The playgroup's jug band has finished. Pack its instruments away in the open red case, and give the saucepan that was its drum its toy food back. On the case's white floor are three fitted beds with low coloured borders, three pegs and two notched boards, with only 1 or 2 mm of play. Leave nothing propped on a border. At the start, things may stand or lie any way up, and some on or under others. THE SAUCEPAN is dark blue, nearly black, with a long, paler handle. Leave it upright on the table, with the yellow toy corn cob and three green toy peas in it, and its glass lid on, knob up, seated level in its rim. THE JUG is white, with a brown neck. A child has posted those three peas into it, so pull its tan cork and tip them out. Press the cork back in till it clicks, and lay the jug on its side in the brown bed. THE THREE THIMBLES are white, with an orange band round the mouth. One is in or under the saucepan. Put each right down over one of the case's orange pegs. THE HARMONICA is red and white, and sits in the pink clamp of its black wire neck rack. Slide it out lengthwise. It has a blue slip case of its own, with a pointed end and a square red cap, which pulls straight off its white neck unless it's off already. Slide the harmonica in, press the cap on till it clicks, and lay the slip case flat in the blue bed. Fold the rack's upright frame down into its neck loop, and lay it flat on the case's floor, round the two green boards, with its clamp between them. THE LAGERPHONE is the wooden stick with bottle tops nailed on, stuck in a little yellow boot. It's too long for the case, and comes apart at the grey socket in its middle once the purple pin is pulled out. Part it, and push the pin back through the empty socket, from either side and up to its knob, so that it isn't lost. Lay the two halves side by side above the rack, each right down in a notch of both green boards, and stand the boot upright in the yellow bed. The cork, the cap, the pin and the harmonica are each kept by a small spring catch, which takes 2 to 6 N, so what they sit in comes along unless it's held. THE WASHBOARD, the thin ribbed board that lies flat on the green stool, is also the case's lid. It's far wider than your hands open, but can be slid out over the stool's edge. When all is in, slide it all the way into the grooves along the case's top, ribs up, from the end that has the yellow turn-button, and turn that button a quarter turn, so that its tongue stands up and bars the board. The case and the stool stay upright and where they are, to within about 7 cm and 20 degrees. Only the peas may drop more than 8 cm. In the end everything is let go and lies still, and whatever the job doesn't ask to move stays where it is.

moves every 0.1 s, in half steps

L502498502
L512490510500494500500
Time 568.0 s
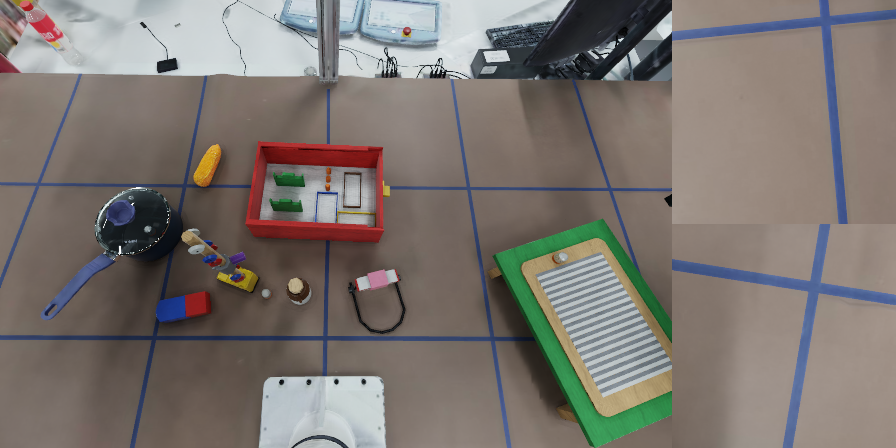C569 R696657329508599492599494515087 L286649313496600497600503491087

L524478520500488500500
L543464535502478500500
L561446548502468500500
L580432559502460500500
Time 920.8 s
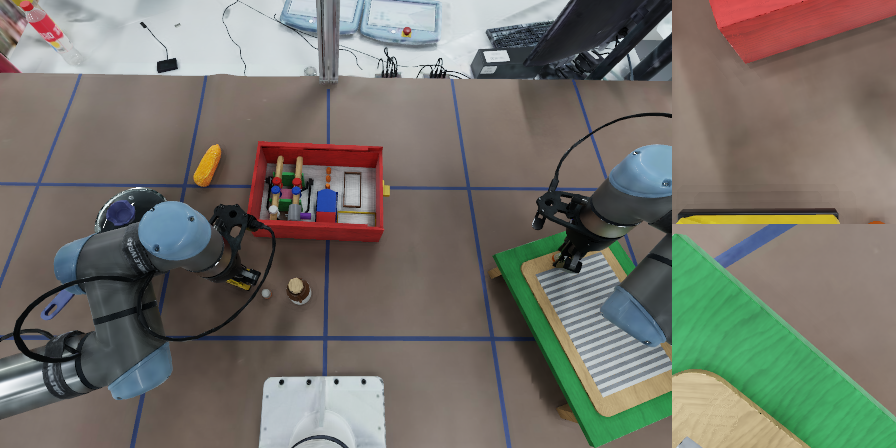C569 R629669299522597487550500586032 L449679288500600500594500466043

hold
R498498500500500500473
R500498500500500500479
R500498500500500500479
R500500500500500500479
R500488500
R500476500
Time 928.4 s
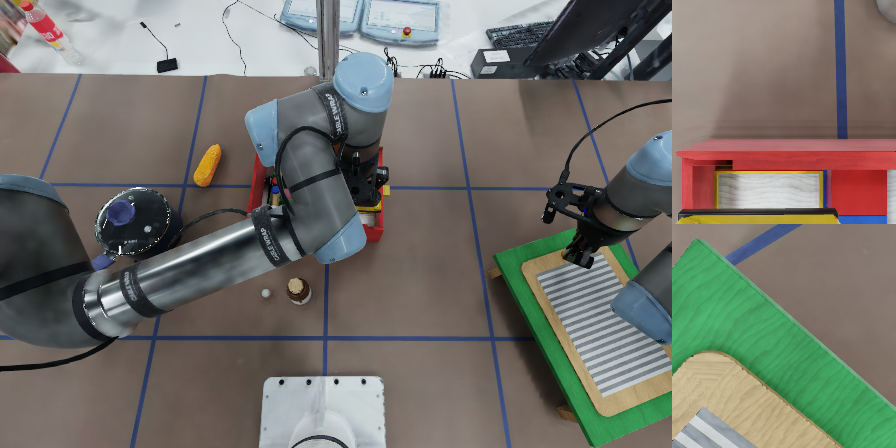C569 R629662299522597487550500586020 L511657330500600499400500503043

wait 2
L498514498506500497490
L495524497513500494490
L495536493519500491490
L494538489519500491490
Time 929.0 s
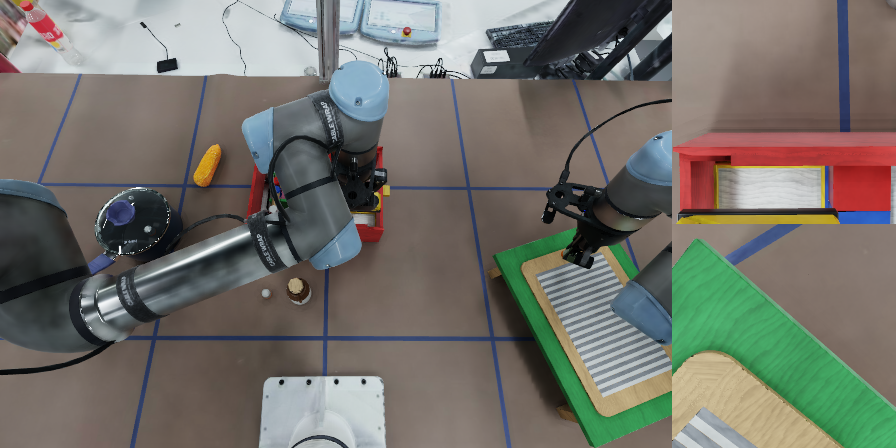C569 R629662299522597487550500586020 L510659330502600504400502504043

L494540491517500491490
L494544491515500491490
L497544492513500494490
L497548492509500494490
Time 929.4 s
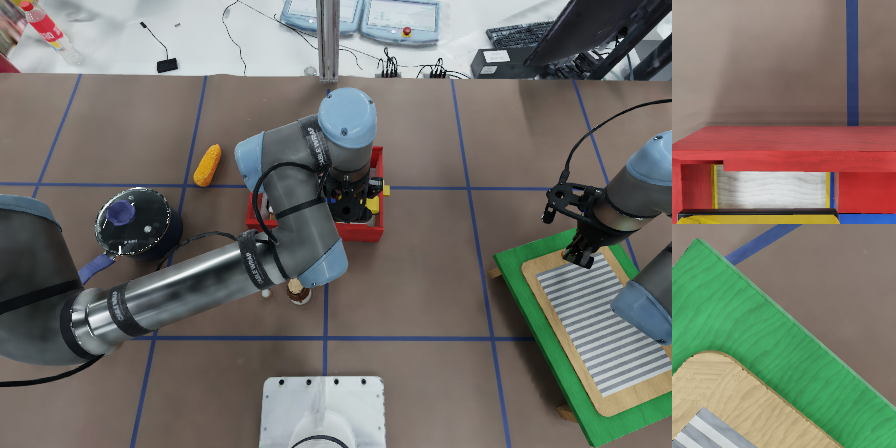C569 R629662299522597487550500586020 L510664329505599511400505504043

L497550494506500497490
L499548494
L497550494
L497552494
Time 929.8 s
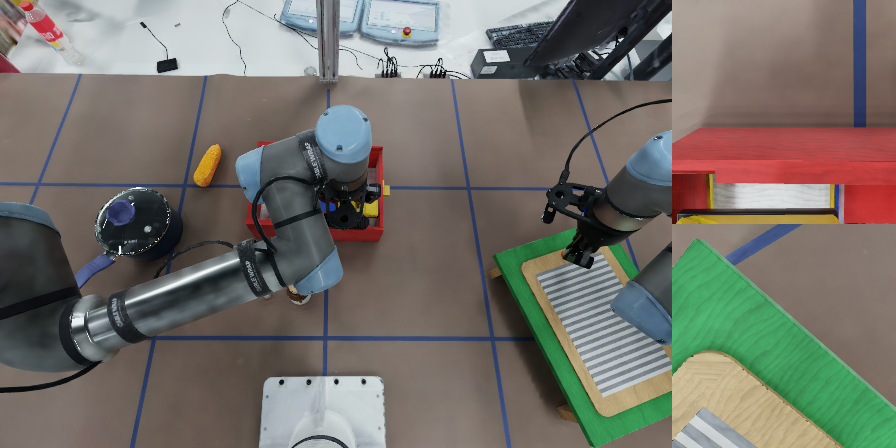C569 R629662299522597487550500586020 L510669329507599513400506504043

L497548494
L497550494
L497548494
L497548496
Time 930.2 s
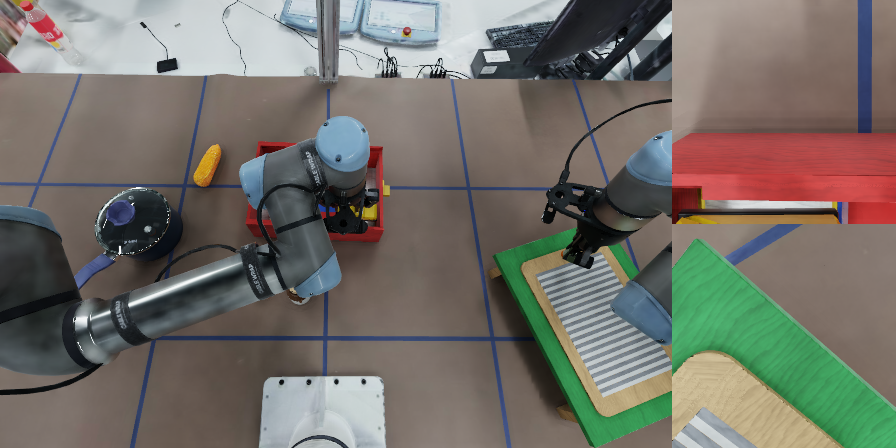C569 R629661299522597487550500586020 L510674329507599513400506504043

L497538496
L501536496
L503534495
L503530495
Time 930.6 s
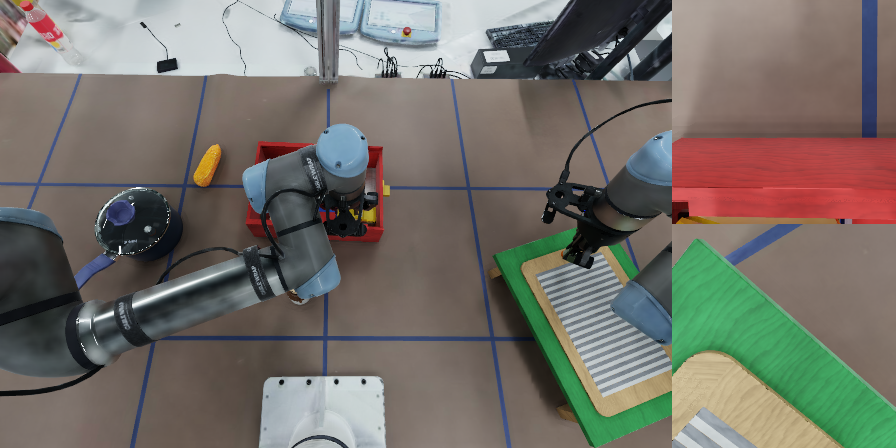C569 R629662299522597487550500586020 L510678329506599513400506504043

L503528495
L503526495
L503520495
L503518495
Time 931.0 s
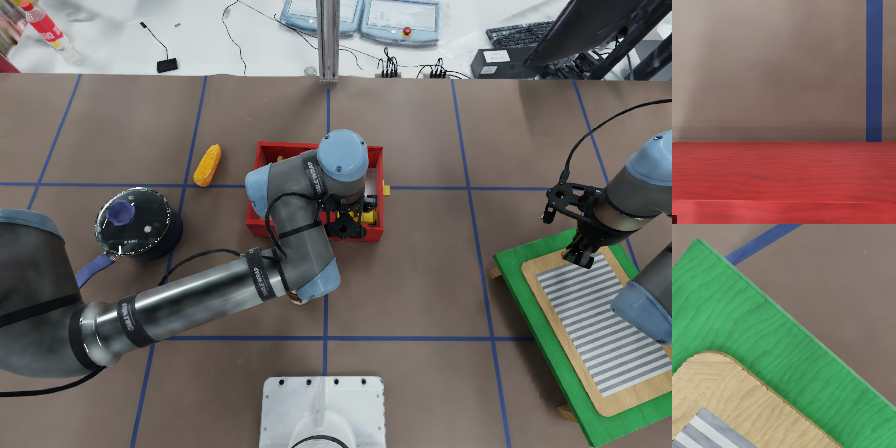C569 R629662299522597487550500586020 L510681329506599513400506504043

L503516495
L501512494
L499508494
L497506494
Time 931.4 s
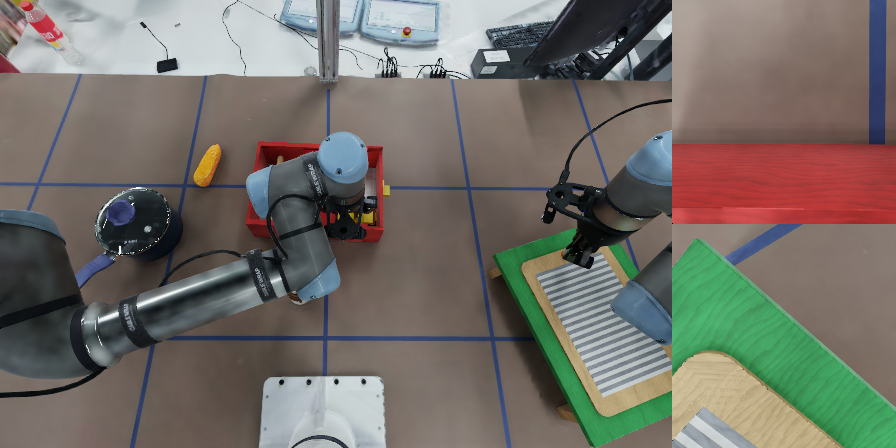C569 R629661299522597487550500586020 L510683329506599513400506504043

L493504495
L495504495499500504490
L497504496499500506490
L501504496500500510490
L503504495500500512490
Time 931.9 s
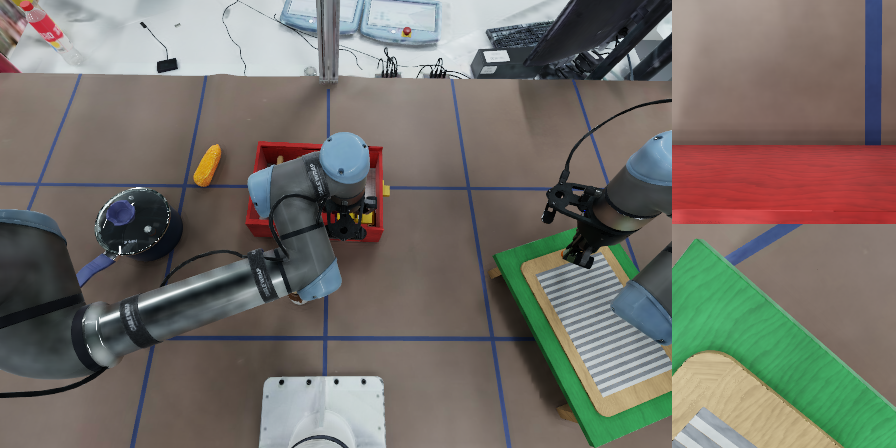C569 R629661299522597487550500586020 L509683329505599512400504504043

L503504493500500510490
L503504491499500508490
L502504489
L502504489
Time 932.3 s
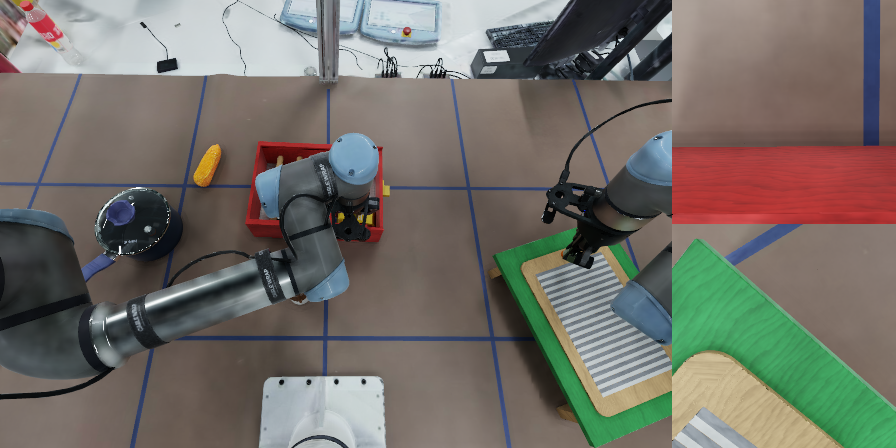C569 R629661299522597487550500586020 L510683329501599513400501504043

L501504492496500501490
L501504494492500501490
L502504498490500500490
L500504502488500500490
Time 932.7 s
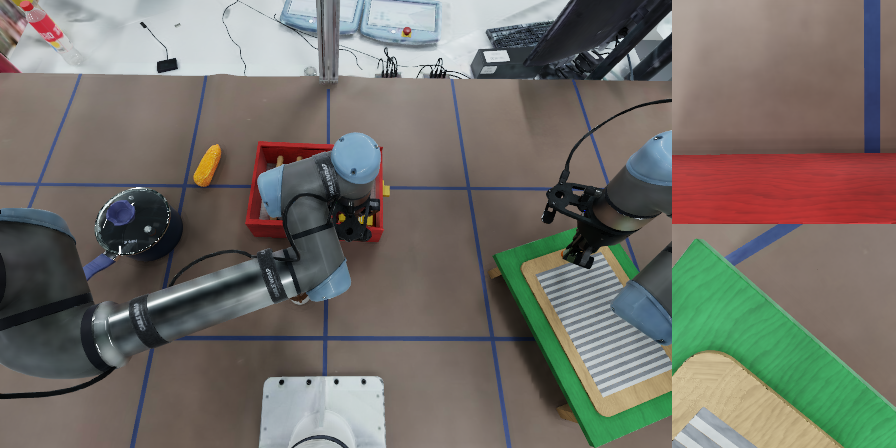C569 R629661299522597487550500586020 L510683328500599510400500504043

L499502504486498500490
L499502504488498500490
L499502504488500500490
L499502504488500500490
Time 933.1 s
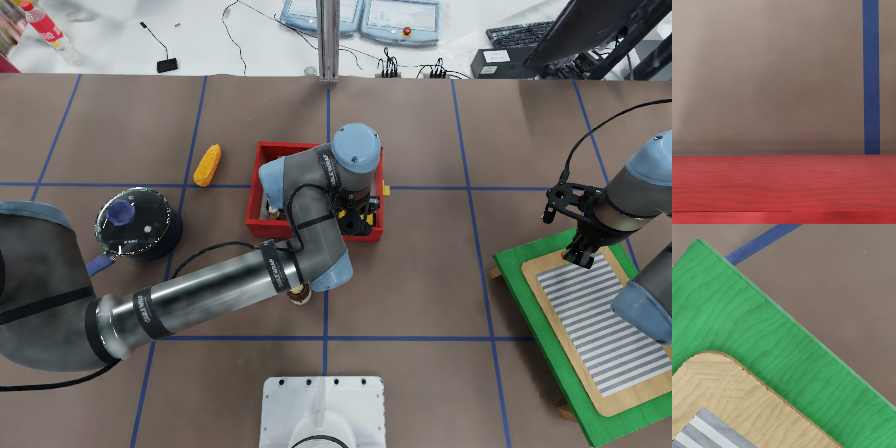C569 R629661299522597487550500586020 L510684328500600505400500504043

L499502506488500500490
L499502506488500500490
L501502504490500500490
L501502504494500501490
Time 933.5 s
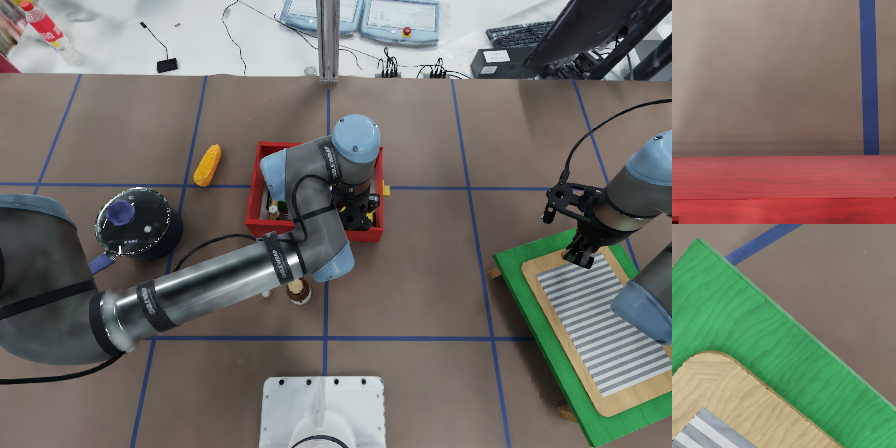C569 R629661299522597487550500586020 L510684329500600500400500504043

L501504504
hold
hold
hold
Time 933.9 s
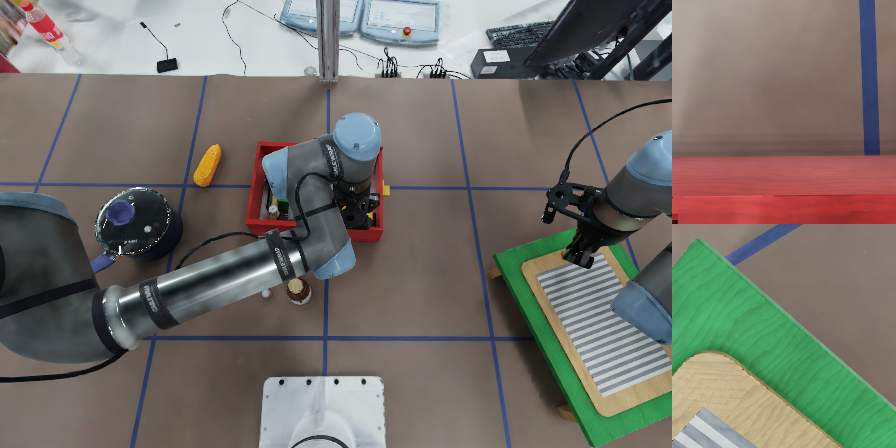C569 R629661299522597487550500586020 L510685329499600499400500504043

hold
hold
hold
L500498502500500498514
L500498500500500500509
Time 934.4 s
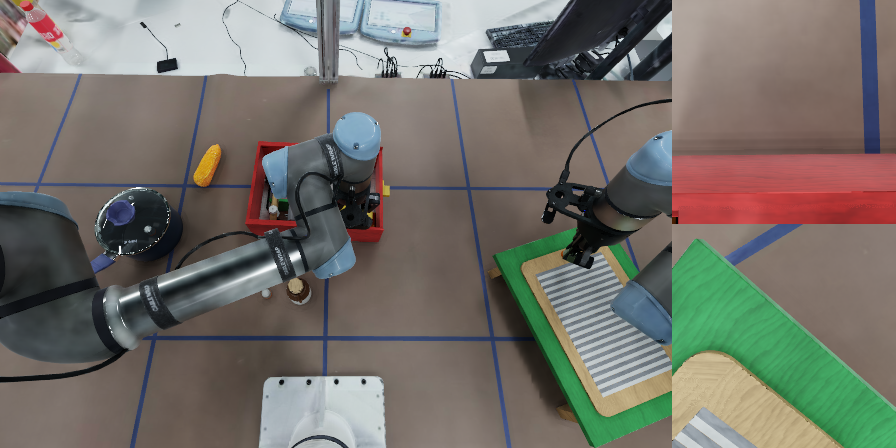C569 R629661299522597487550500586020 L510685329500600499400500504043

L500498500500500500509
L498498498500500500509
L498486498500500500509
L498476498
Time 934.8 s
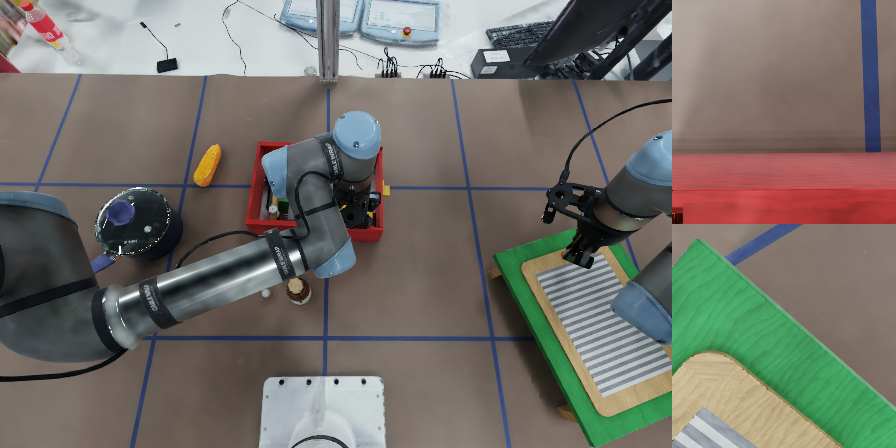C569 R629661299522597487550500586020 L511684330500600499400500504052

L498466498
L496460501
L498458500
L498456500
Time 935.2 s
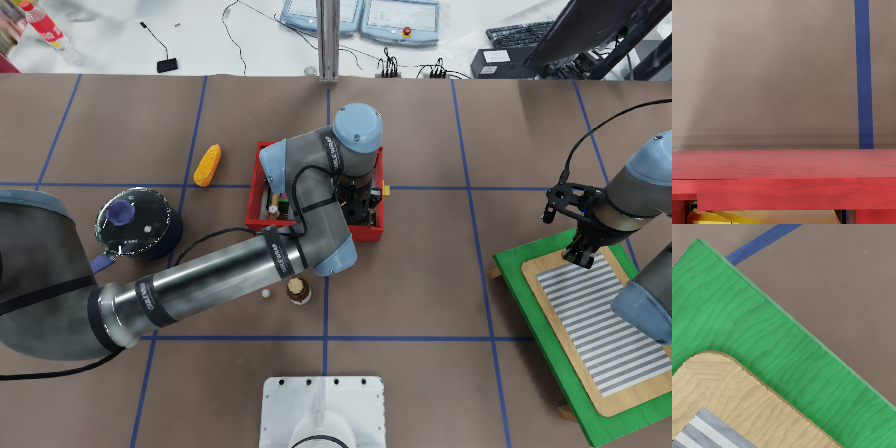C569 R629661299522597487550500586020 L511680330500600499400500504052

L498460500
L499462506
L500462514
L502462522
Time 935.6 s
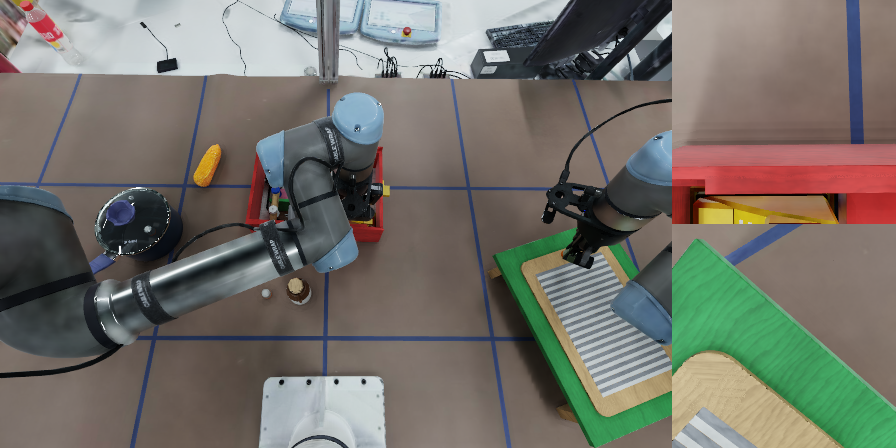C569 R629661299522597487550500586020 L510674330500600499400500504052

L501462528
L501462530
L501468528
L501466526
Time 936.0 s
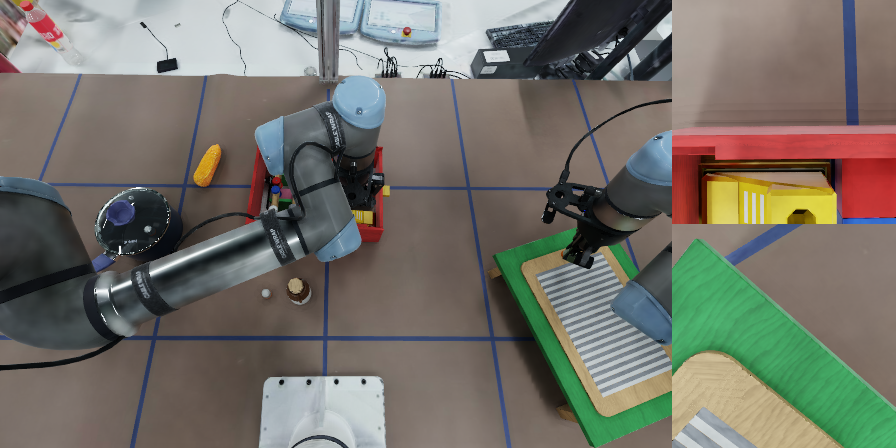C569 R629661299522597487550500586020 L510670334500600499400500504052

L500464522
L502462520
L502458520
L502456520
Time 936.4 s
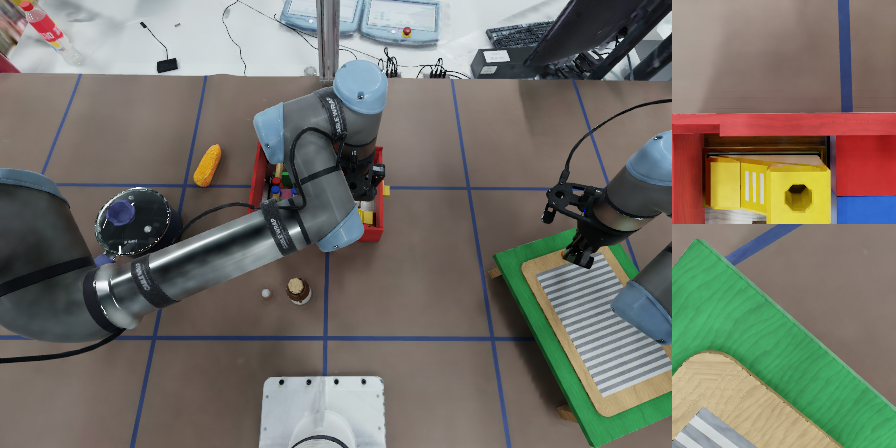C569 R629661299522597487550500586020 L510665336500600499400500504052

L501460518
L502470514
L501480508
L501488504
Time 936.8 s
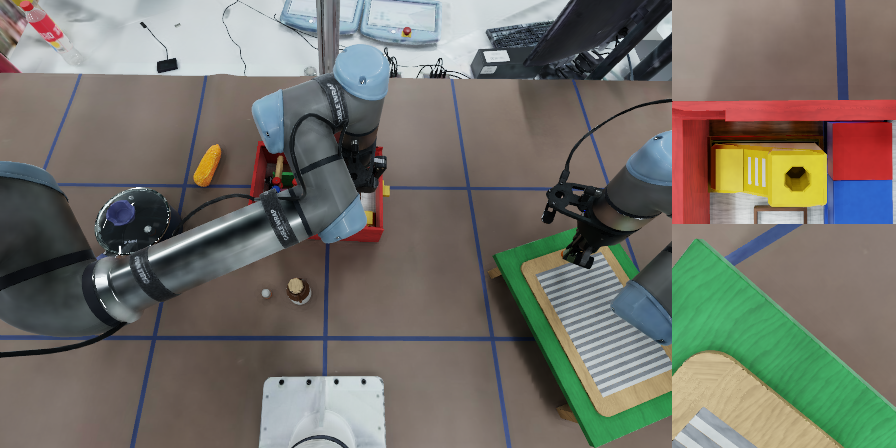C569 R629661299522597487550500586020 L510661338500600499400500504052

L502494502
hold
hold
hold
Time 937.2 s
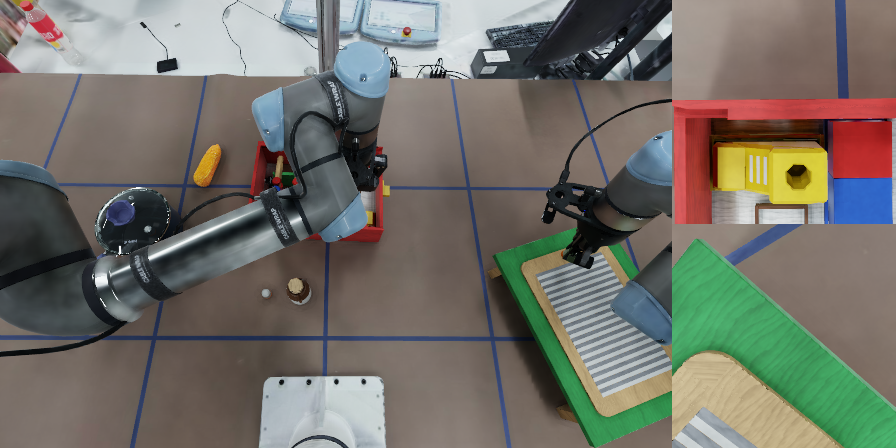C569 R629661299522597487550500586020 L511661338500600499400500504052

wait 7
L480498504500490500500
L433490512500470500500
L369478519498442502500
L313466523498418502500
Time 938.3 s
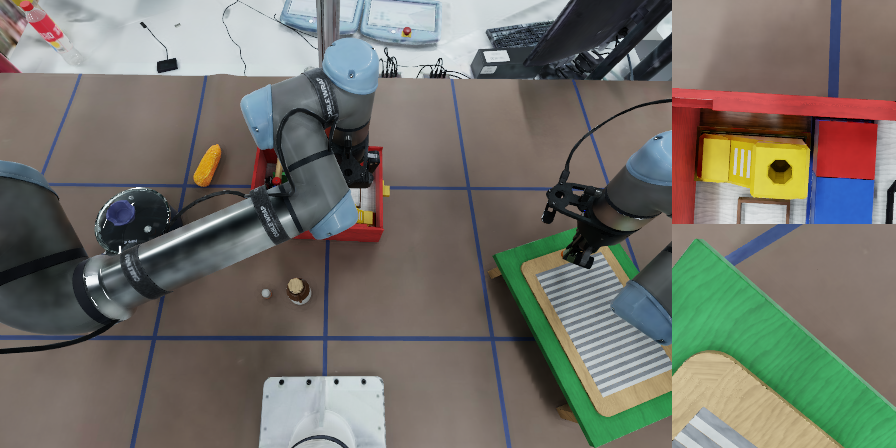C569 R629661299522597487550500586020 L504660340500600499400500493052

L290458519498408502500
L313460513500418502500
L365470506500442502500
L415480503500464502500
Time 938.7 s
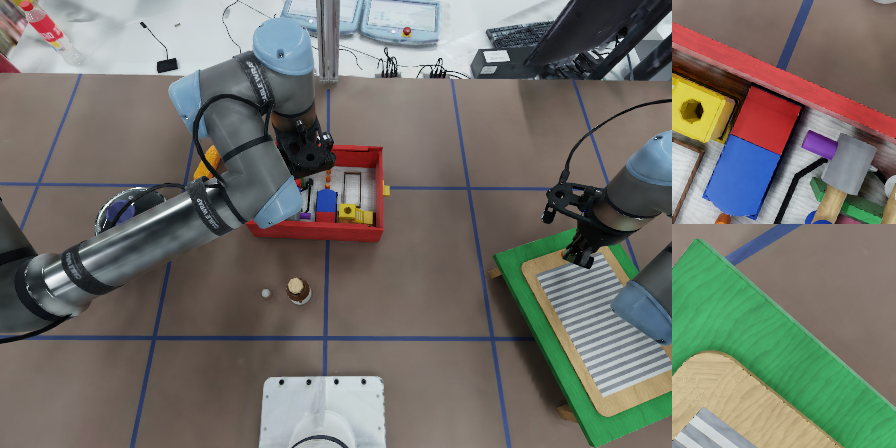C569 R629661299522597487550500586020 L483655342499600499408499461052

L453490500500480500500
L478494500500490500500
L488498500
L494498501
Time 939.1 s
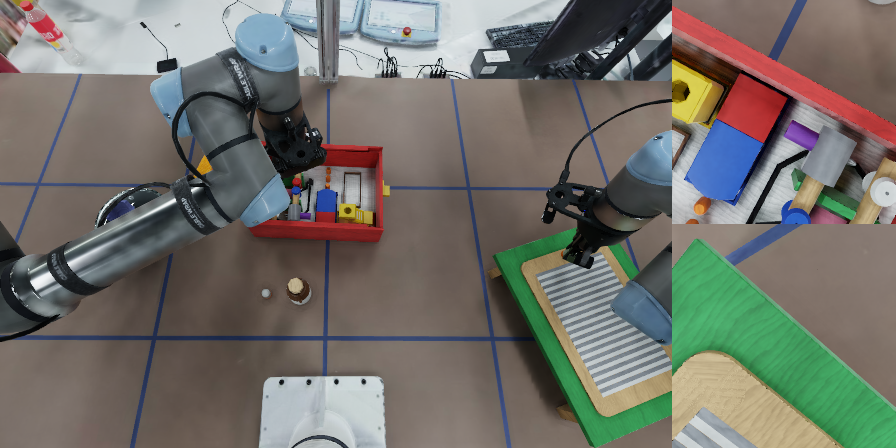C569 R629661299522597487550500586020 L479654342499600499410499456052

hold
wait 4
L498502498
L486506500500494500500
L469510499500486500500
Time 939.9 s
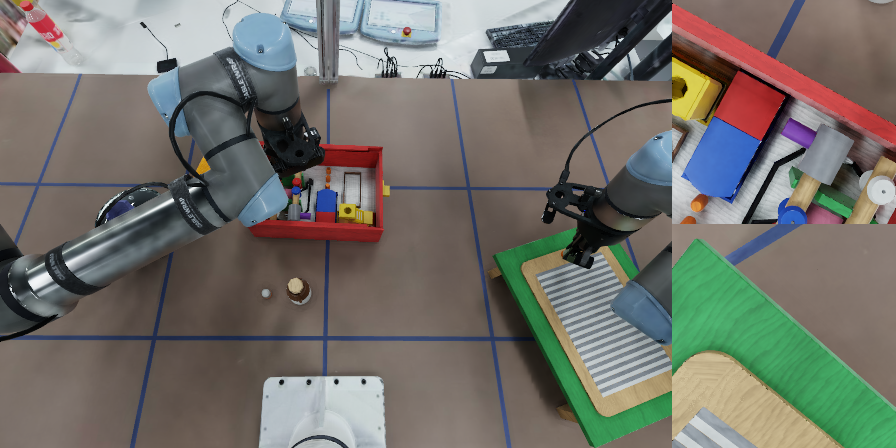C569 R629661299522597487550500586020 L478655342499600498411499455052

L447516499500476500500
L425520499500464502500
L400526498500454502500
L379528495500444502500
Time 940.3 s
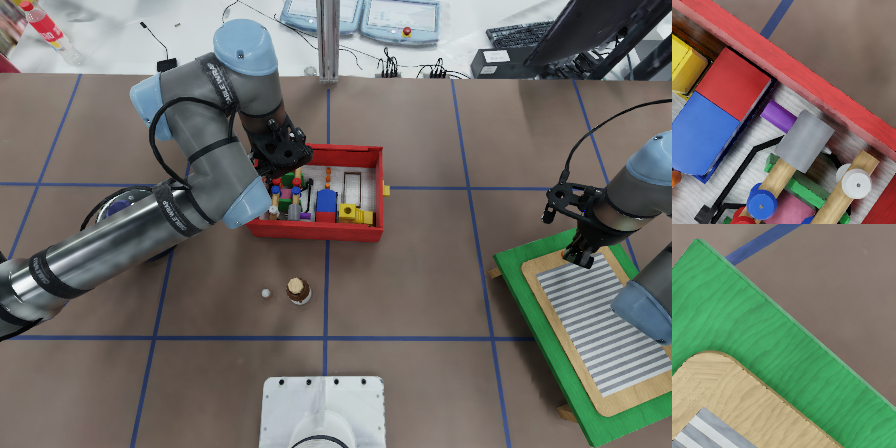C569 R629661299522597487550500586020 L469657342499600498418498443052

L360530492502434502500
L343530487502426502500
L328528480502418502500
L317524474502412500500
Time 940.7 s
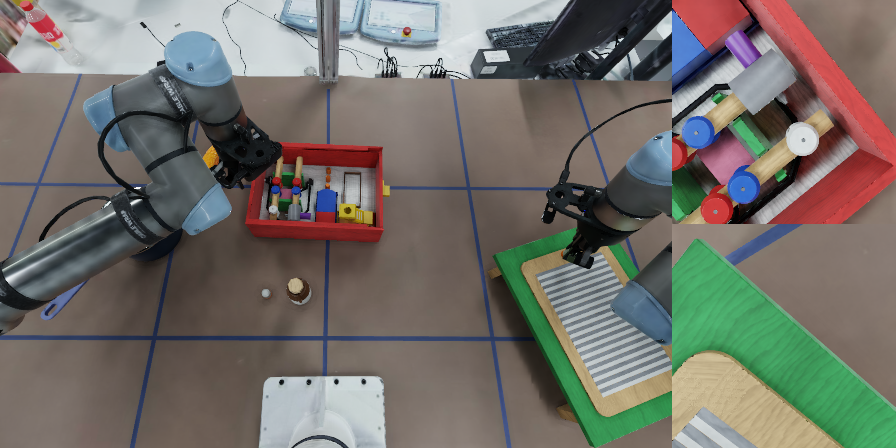C569 R629661299522597487550500586020 L451661340498600499438498422052

L307520465502408500500
L304514458502404500500
L300506448502402500500
L302500440502400502500
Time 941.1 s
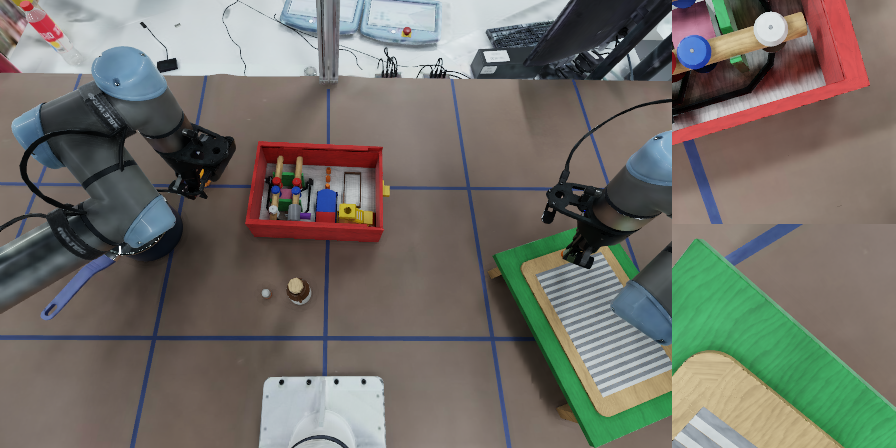C569 R629661299522597487550500586020 L427663336499600499473499404052

L305492433502398502500
L310486426502398500500
L319478420502400500500
L329474417502402500500
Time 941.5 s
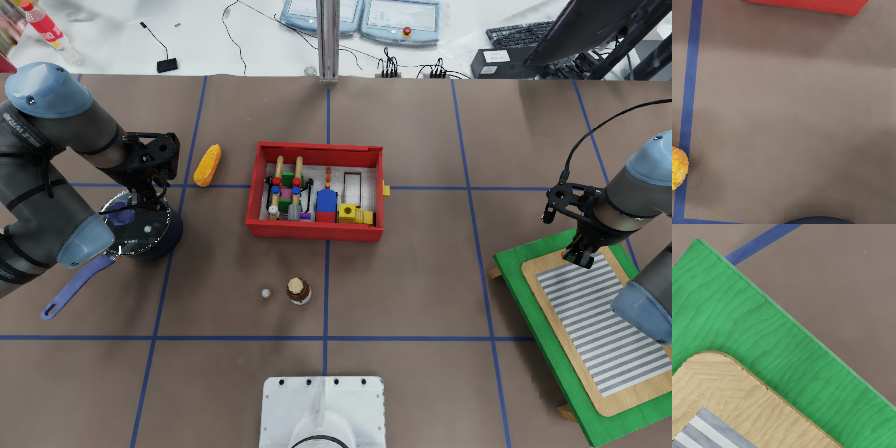C569 R629661299522597487550500586020 L404661327499600499515500401052

L343468414502404500500
L355464414502410500500
L369462416502414500500
L384462419500422500500
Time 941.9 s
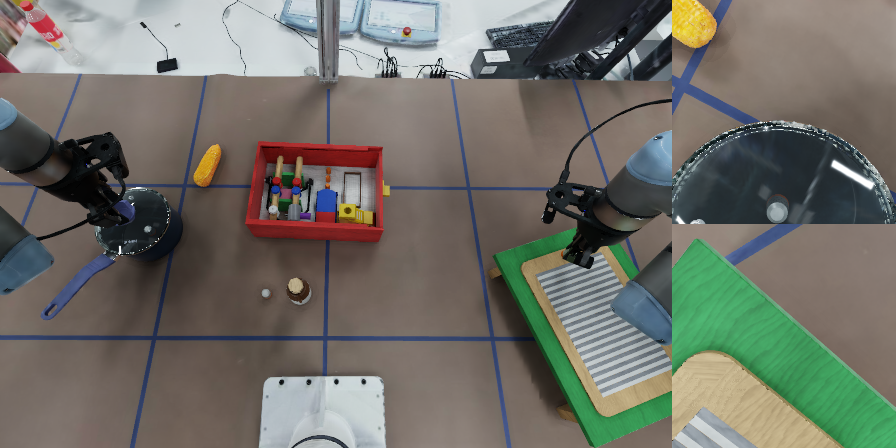C569 R629661299522597487550500586020 L386658317499600500551500414052

L402464426500428498500
L417466434500438498500
L433470443500448498500
L447474453502458500500
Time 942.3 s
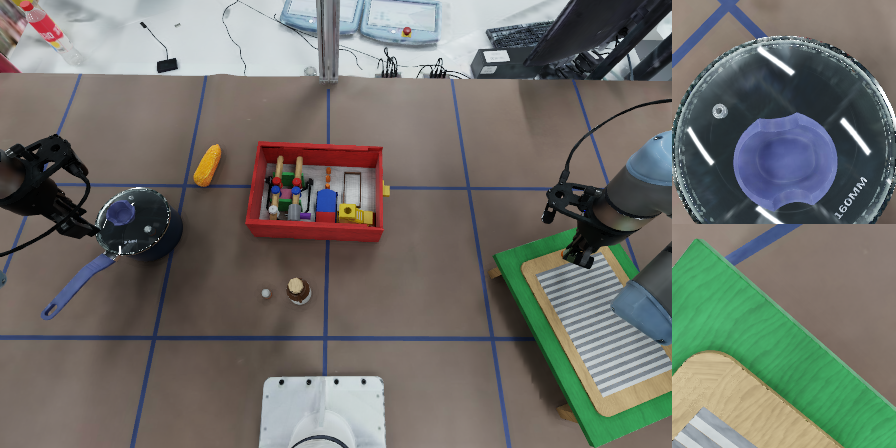C569 R629661299522597487550500586020 L375653309500600499572500431052

L463482466500470500500
L478488478500480500500
L488492488500490500500
L495496493
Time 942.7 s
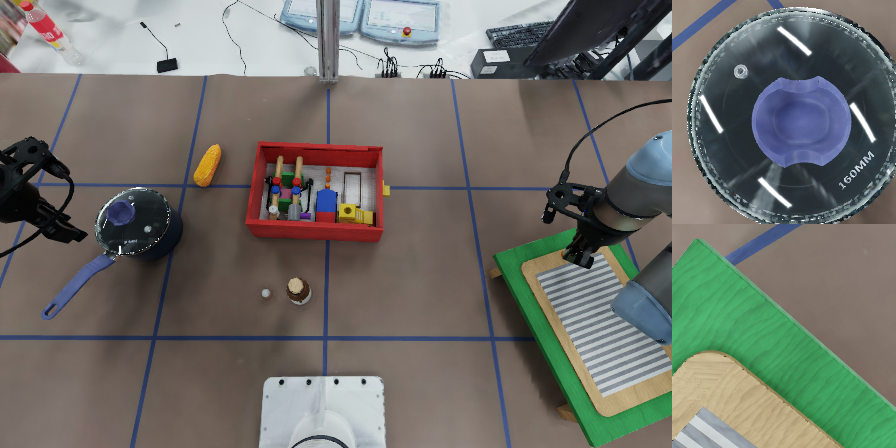C569 R629662299522597487550500586020 L372652306500600499579500439052

hold
hold
hold
hold
hold
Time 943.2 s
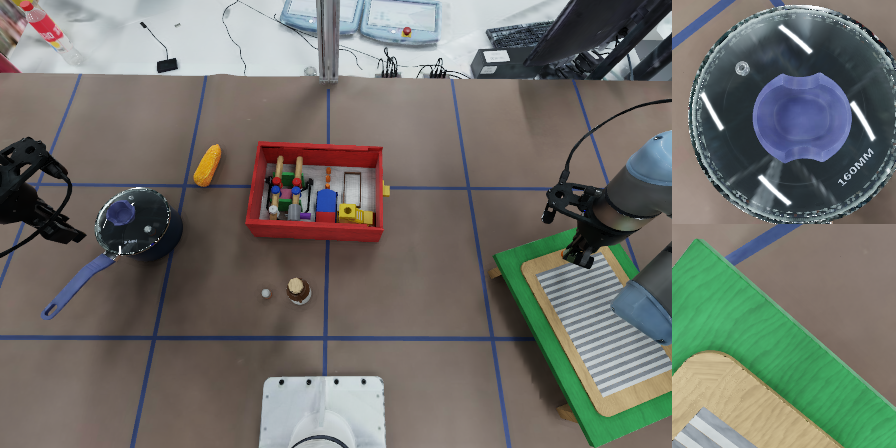C569 R629662299522597487550500586020 L371651305500600500579500439052

L508506511500500500530
L513510518500500500530
L521516527500500500530
L524520532500500500530
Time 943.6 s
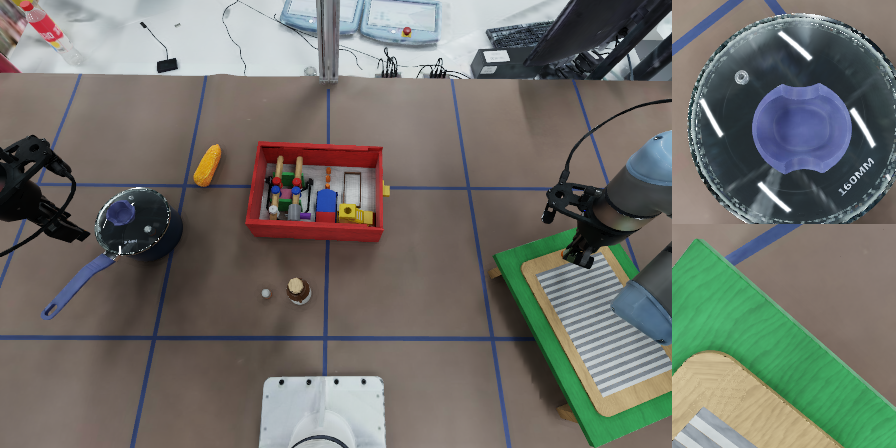C569 R629662299522597487550500586020 L373652307500600500579500439067

L524520532500500500522
L526520534500500500507
L526522534
L527522536
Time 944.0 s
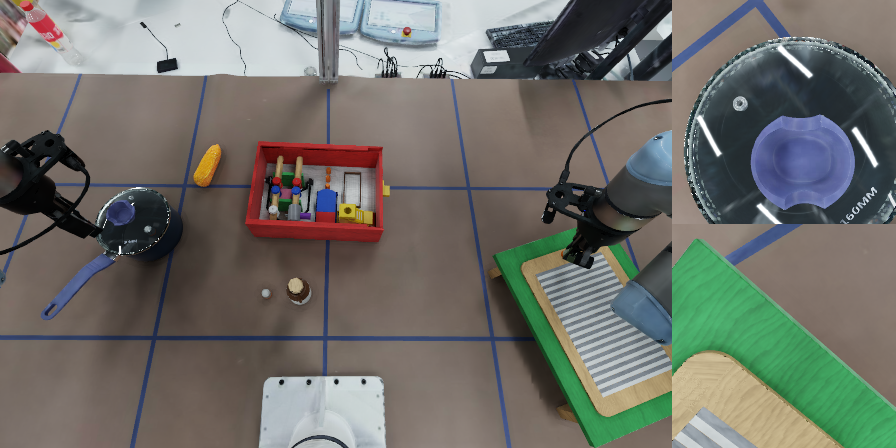C569 R629662299522597487550500586020 L376654311500600500579500439082

L527522536
L526522534
L526524534
L526524532
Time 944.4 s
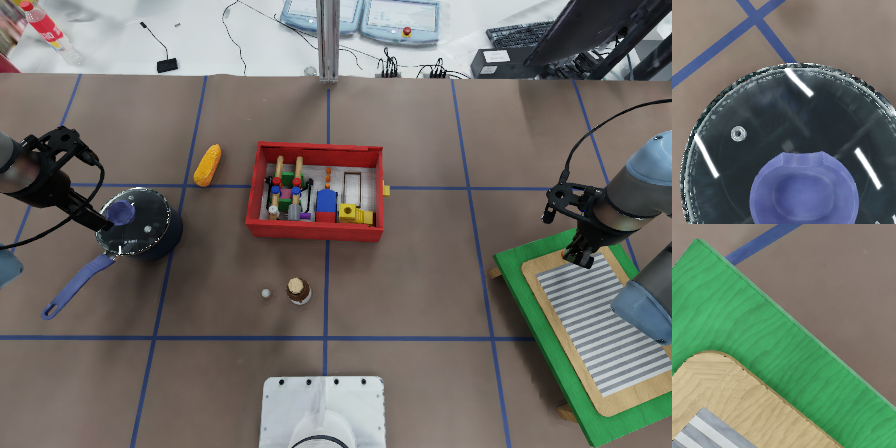C569 R629662299522597487550500586020 L379657315500600500579500439082

L524524530
L523524528
L521522525
L516524520
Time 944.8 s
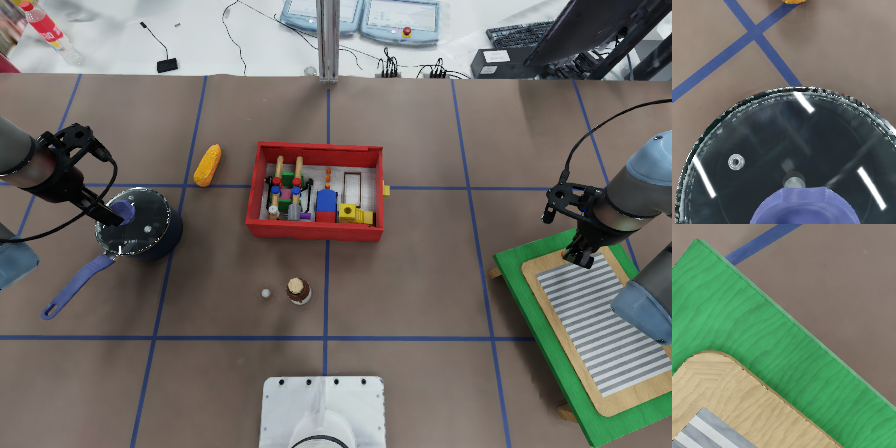C569 R629662299522597487550500586020 L382659319500600500579500439082

L511526514
L508526509
L505526507
L505526505
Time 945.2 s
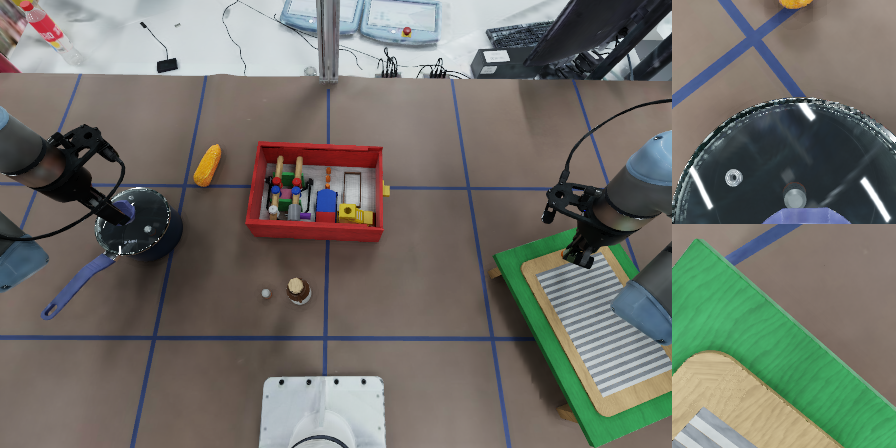C569 R629662299522597487550500586020 L383662320500600500579500439082

L505524503
L503520504
L502518502
L502516502
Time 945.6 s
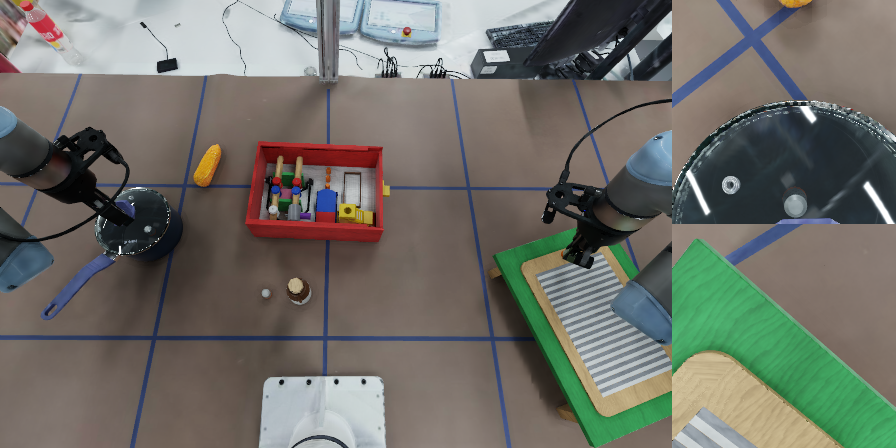C569 R629662299522597487550500586020 L383664320500600500579500439082

L500516502
L500516502
L500514500
L500514500
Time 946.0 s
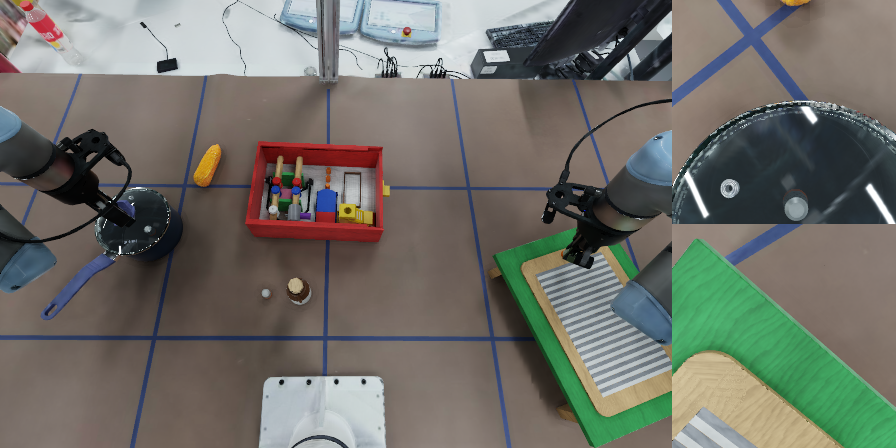C569 R629662299522597487550500586020 L383666320500600500579500439082

L502512500
L500512500
L500512500
L500512500
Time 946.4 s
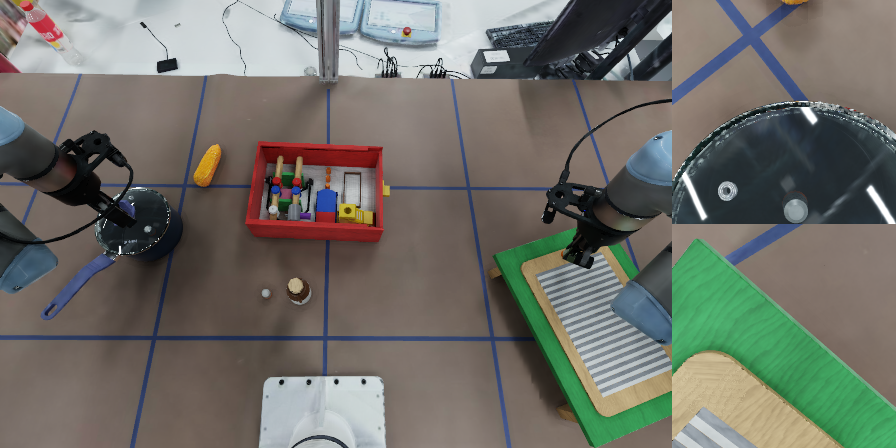C569 R629662299522597487550500586020 L383667320500600500579500439082

L500512500
L500512500
L500512500
L500512500
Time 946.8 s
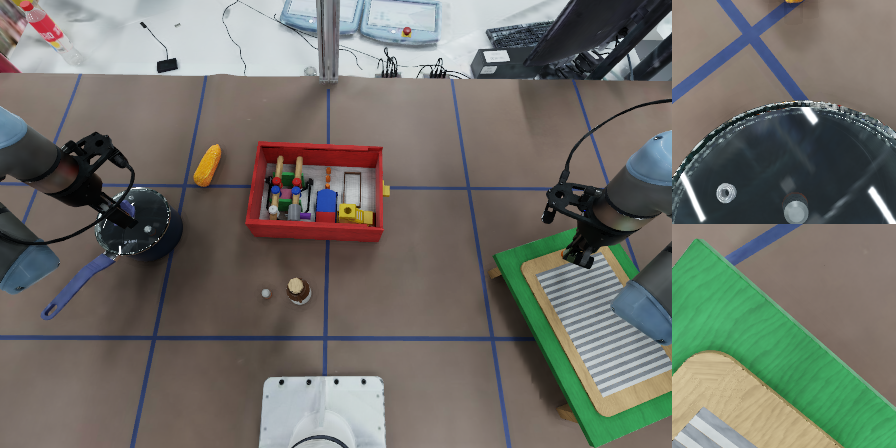C569 R629662299522597487550500586020 L383668320500600500579500439082

L500512500
L500510500
L500508500
L500506500
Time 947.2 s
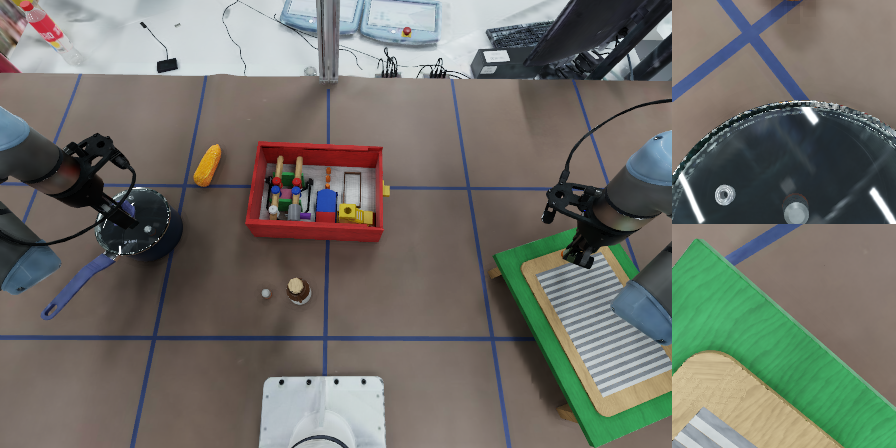C569 R629662299522597487550500586020 L383669320500600500579500439082

L500504500
hold
hold
L500500500500500500460
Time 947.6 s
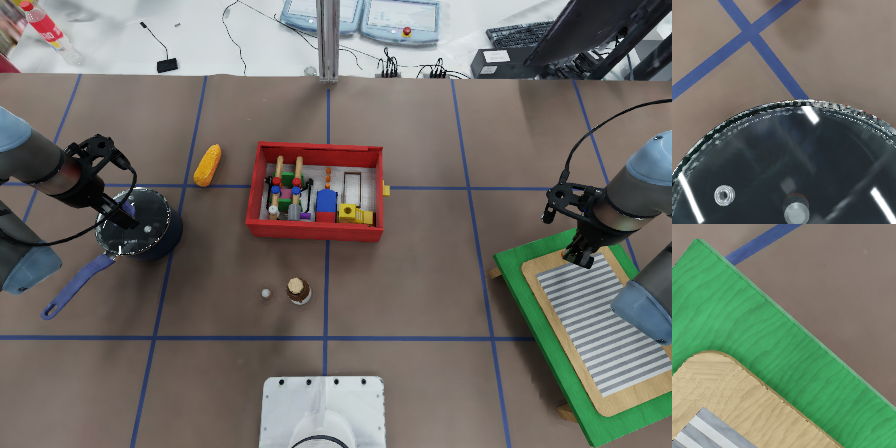C569 R629662299522597487550500586020 L383669320500600500579500439082

L500500500500500500460
L500500500500500500460
hold
L500500500500500500460
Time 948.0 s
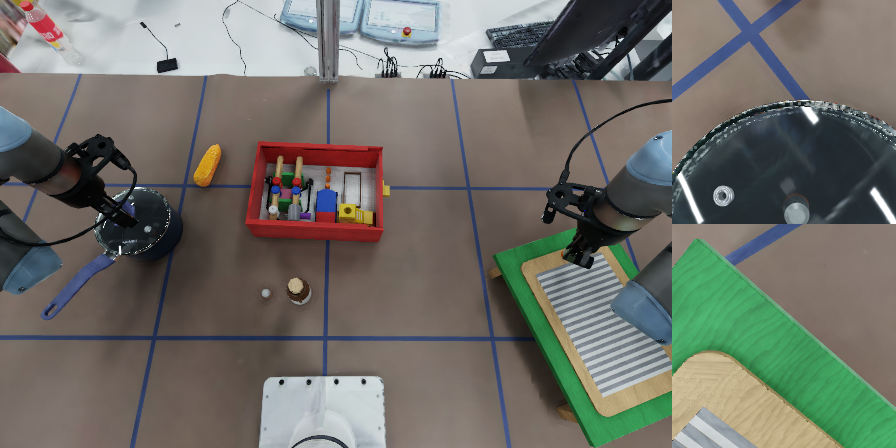C569 R629662299522597487550500586020 L383669320500600500579500439063

L500500500500500500460
L500500500500500500460
L500488500500500500460
L500476500
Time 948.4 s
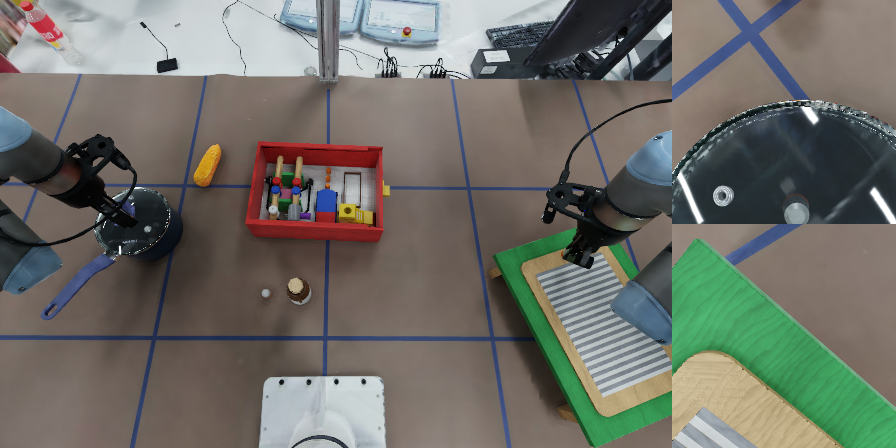C569 R629662299522597487550500586020 L383669320500600500579500439063

L500464500
L500452502
L500448502
L500458502
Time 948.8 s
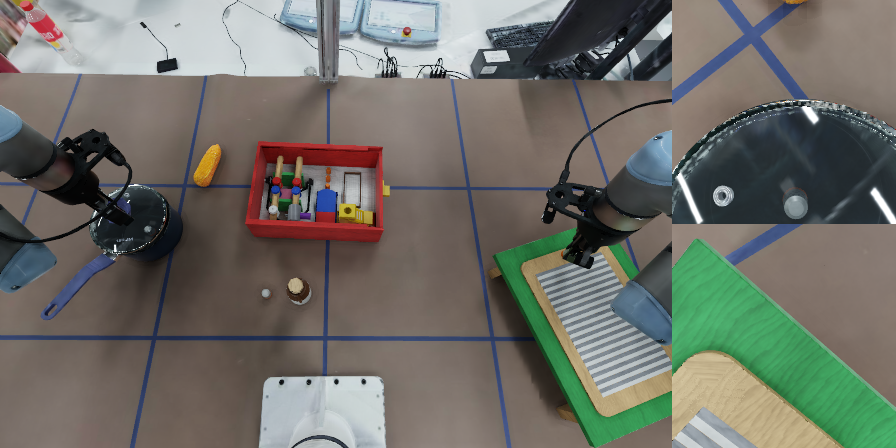C569 R629662299522597487550500586020 L383665320500600499579500439063

L500470502
L500482502
L500488502
L502494502
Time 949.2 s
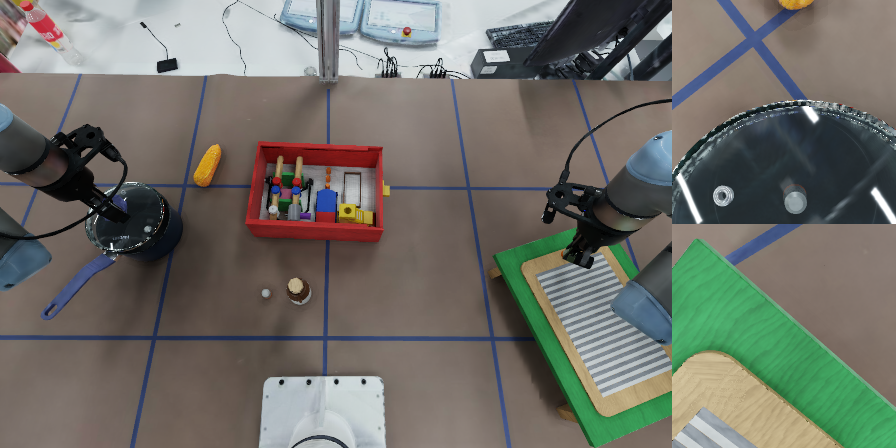C569 R629662299522597487550500586020 L383662320500600500579500439063

hold
hold
hold
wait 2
L491504508
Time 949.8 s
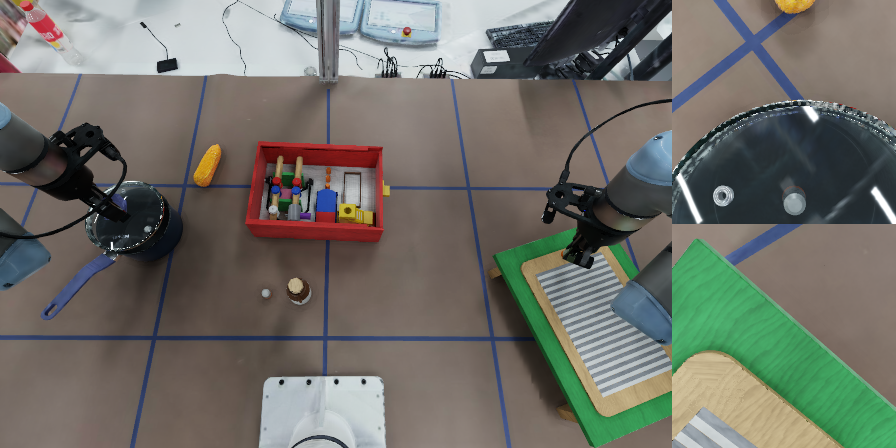C569 R629662299522597487550500586020 L383661321500600500579500439063

L468508526500508502490
L435510554498518502490
L397510583500528502490
L364508605498536502490
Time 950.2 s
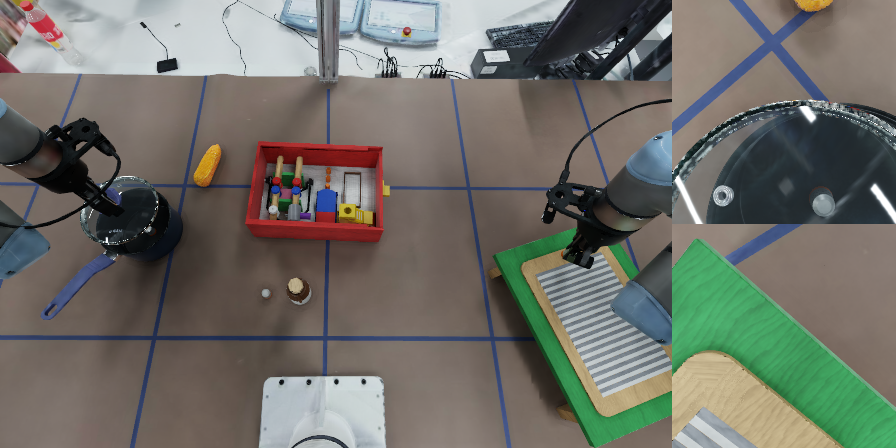C569 R629662299522597487550500586020 L377663326499600500575500434063

L342504616500540500490
L335500613500540500490
L345496601500538498490
L376494577500530498490
